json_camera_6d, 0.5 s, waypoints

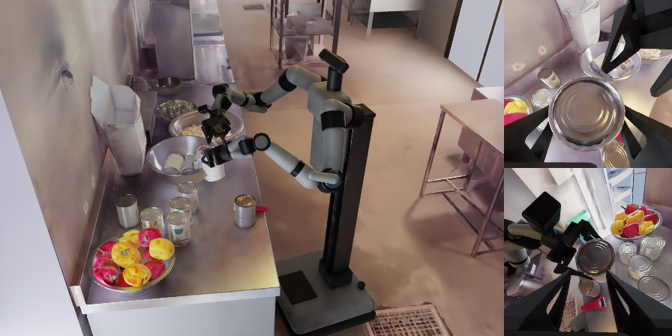R -145 -112 1803, 0 83 -55, -89 25 38, 57. L -156 -45 1781, -64 13 76, 69 -34 64, 85. Camera 1280, 0 -83 -56
{"right": {"position": [-0.145, -0.112, 1.803], "rotation": [-0.456, -0.490, -0.743, -0.890, 0.250, 0.381], "gripper": 0.057}, "left": {"position": [-0.156, -0.045, 1.781], "rotation": [-0.341, -0.932, -0.122, 0.691, -0.336, 0.640], "gripper": 0.085}}

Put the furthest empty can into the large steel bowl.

{"right": {"position": [-0.130, -0.042, 1.866], "rotation": [-0.216, -0.831, -0.512, -0.957, 0.075, 0.282], "gripper": 0.090}, "left": {"position": [-0.156, -0.043, 1.781], "rotation": [-0.345, -0.931, -0.123, 0.691, -0.340, 0.638], "gripper": 0.080}}
